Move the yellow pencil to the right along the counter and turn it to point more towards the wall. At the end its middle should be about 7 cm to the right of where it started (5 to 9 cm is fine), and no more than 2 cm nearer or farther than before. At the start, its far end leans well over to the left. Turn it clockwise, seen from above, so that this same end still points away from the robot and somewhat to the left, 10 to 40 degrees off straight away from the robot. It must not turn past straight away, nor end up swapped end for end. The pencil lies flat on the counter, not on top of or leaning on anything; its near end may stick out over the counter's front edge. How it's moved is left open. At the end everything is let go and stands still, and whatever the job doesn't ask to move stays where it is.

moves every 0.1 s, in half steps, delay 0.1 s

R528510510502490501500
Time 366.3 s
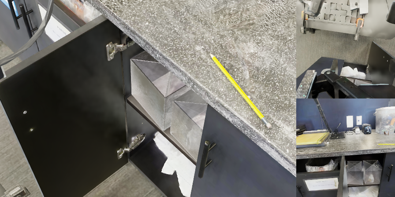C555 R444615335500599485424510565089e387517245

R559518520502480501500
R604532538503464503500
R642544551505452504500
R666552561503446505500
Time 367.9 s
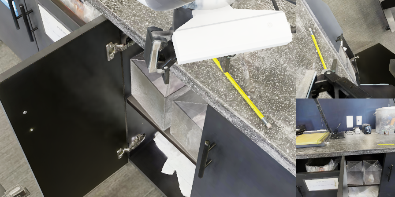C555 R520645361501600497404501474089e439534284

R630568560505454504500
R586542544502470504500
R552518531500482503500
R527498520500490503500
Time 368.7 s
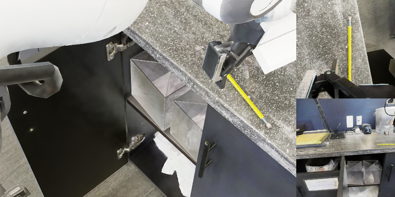C555 R538656369501600500412501453089e454552292

R507492498
R506492500
R506492500
R506492500
R506492500
R507492498
R506494500
R506496500
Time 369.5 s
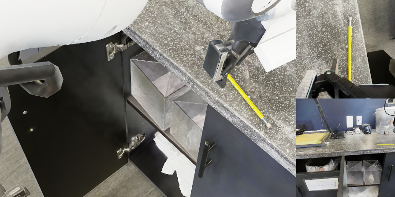C555 R538655369501600500412501452089e454552292

R504500501
hold
hold
hold
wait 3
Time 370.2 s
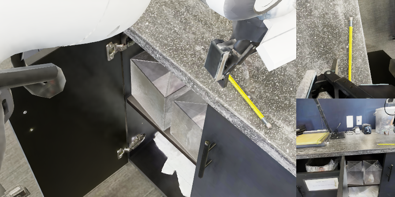C555 R539655369501600500413500451089e455552292

hold
hold
hold
hold
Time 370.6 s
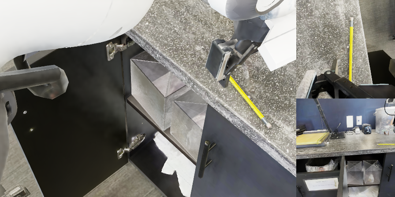C555 R539655369500600500413500451089e455553292

R503522518499502502460
R507544535499502502460
R507544535500502500460
R509558536500504500460
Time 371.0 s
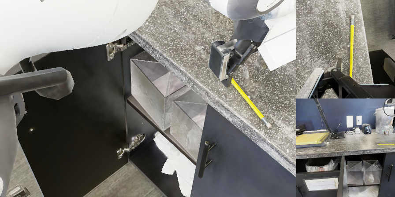C555 R539657371499600500413499451070e456555293

R510558532501504498467
R511552530500504497478
R511540527501506496488
R509534523501506496500
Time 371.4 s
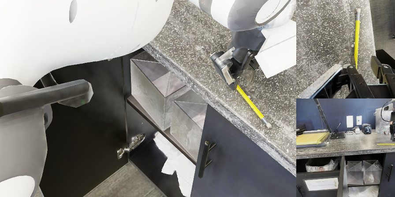C555 R539666374498600499413498450033e458562296

R510528519501506496500
R510524516501506496500
R508522515502506494500
R507520514502506494500
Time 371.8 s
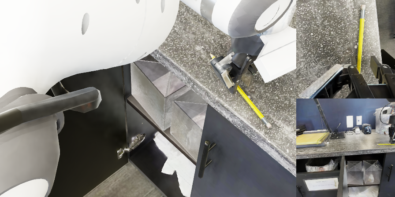C555 R540670375497600499413497450032e459566297

R505516512501506493500
R505514512501504493500
R505512512501504493500
R507512514502506494500
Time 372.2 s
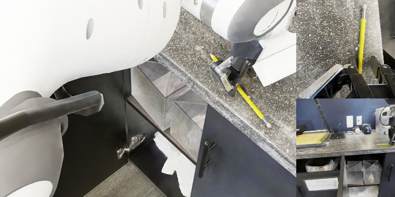C555 R540672375497600499413497450032e460567297

R508512512502506494500
R508512512502506494500
R507512511502506494500
R507512511502506494500
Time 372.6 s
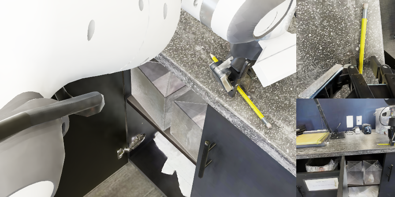C555 R540673376497600499413497450032e460567297

R507512511502506494500
R507512511502506494500
R505512509502506494500
R505512509502506494500
R502512507
R500512506
R500512506
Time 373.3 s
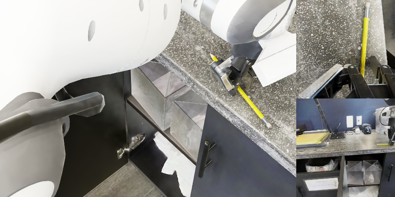C555 R541673376499600500413499451032e460568297

R500512503
R500500500500500500500
hold
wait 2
R500500500500500500468
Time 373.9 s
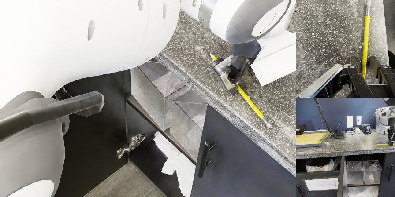C555 R541673377499600500412500452032e460568298

R500500500500500500468
R498500499500500500472
R498502499500500500482
R498502499499500502493
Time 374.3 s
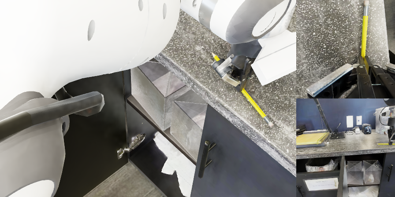C555 R541673377500600501412500452007e460568298

R498500499499500502493
R498500499499500502493
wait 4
R504484493499514502493
R509468486499530502493
R516462477500546500493
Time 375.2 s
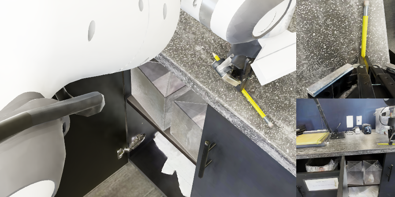C555 R541673377499600500411500455007e460568298

R523458470500558500493
R524462462500564503493
R522464458500566503493
R522468458500568503493
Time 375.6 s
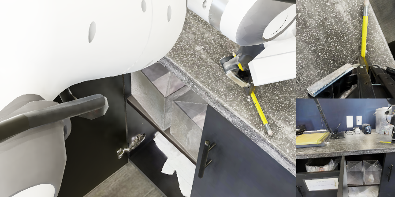C555 R546671373501600500402501481007e460568297

R519472459500570503493
R518478460500570503493
R516484462500570503493
R513490469502564501493
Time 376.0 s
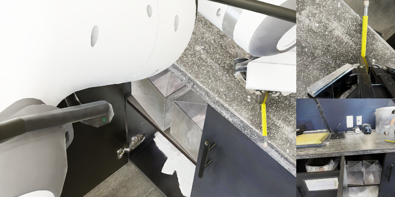C555 R551671368500600500401501515007e461568296

R511496475502558501493
R503496484502538501493
R498496493502522501493
R497492497502512501493
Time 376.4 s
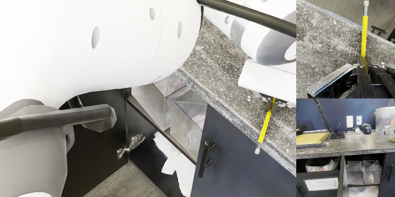C555 R553671364500600499408500539007e461568296

R496490499502508501493
R497488500503506500493
R498488499
R498488499
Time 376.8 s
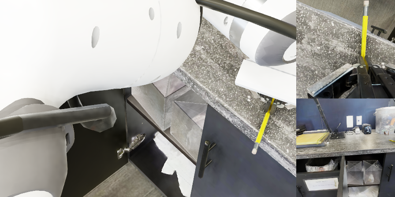C555 R553672364500600499409500542007e461568296

R500488497
R500488497
R500488497
R498488499
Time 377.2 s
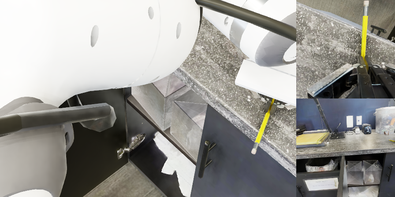C555 R553672364500600499410500543007e461568296

R496488499
R494490498
R493494496
R494496495
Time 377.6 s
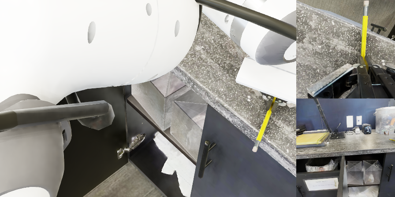C555 R553670364500600500410500543007e461568296

R494500495
R495500496
R495500496
R495498496
R495498496
R495498496
R495500496
R495500496
R495500496
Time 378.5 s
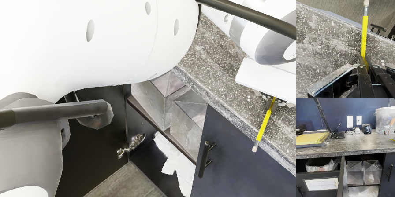C555 R553670364500600500410500543007e461567296

R497498497
R497498497
R497498497
R497498497
R497500497
R498506499
R500510500
R500514500
R502516501
R502516501
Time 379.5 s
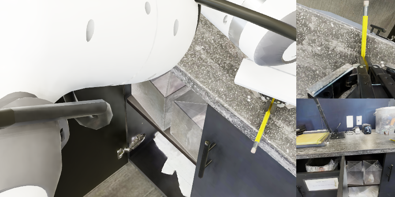C555 R552671364500600500410500544007e461567296

R503516503
R503514503500498500528
R505510504500498500528
R505504504500498500527
